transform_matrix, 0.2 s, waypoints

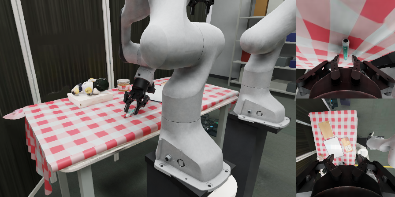R 340 -260 469, 4 -1 -100, -100 2 -4, 85. L 372 168 23, -21 61 -76, -94 -33 0, 45. Camera -323 641 378, 72 -60 -33, -64 -77 0
right matrix: -0.018 -0.999 0.043 0.340 -1.000 0.017 -0.010 -0.260 0.009 -0.043 -0.999 0.469; gripper: 0.085
left matrix: 0.255 -0.943 -0.214 0.372 -0.720 -0.333 0.609 0.168 -0.645 -0.001 -0.764 0.023; gripper: 0.045

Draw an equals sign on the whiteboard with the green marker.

right matrix: -0.018 -0.999 0.043 0.340 -1.000 0.017 -0.010 -0.260 0.009 -0.043 -0.999 0.468
left matrix: 0.261 -0.941 -0.218 0.371 -0.718 -0.340 0.607 0.168 -0.645 -0.002 -0.764 0.023; gripper: 0.005
